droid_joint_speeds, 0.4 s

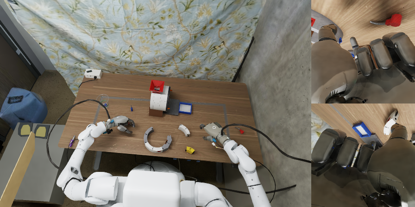R joints -106 -52 42 -132 -34 18 21, 410 -292 194, 25 7 -97, -93 -26 -26, 49, tips -42 -143 235, -38 -204 236, -9 -152 134, 12 -153 130, 32 -157 124. L joints 57 50 12 -88 12 -33 -25, 466 195 65, -19 -51 -84, 97 -25 -7, 36, tips -55 145 228, -55 192 229, -23 155 128, -2 156 126, 18 164 119. Camera -106 5 1329, 54 2 -84, 6 -100 1

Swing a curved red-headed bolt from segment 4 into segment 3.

[0.00, 0.00, 0.00, 0.00, 0.00, 0.00, 0.00, 0.46, 0.000, 0.000, 0.000, 0.000, 0.000, 0.000, 0.000, 0.000, 0.000, 0.000, 0.000, 0.000, 0.000, 0.000, 0.000, -0.18, -0.03, 0.00, 0.29, -0.05, 0.07, -0.05, 0.58, 0.000, 0.000, 0.000, 0.000, 0.000, 0.000, 0.000, 0.000, 0.000, 0.000, 0.000, 0.000, 0.000, 0.000, 0.000]
